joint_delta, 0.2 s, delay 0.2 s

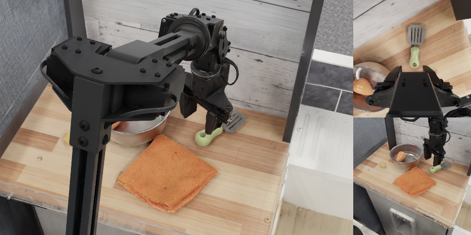R joints -3 23 8 0 60 22, 356 -20 57, -2 1 -100, -44 -90 0, 37. Camera -170 -163 684, 62 21 -76, 32 -95 0

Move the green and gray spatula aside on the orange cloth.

R488530471497494513499
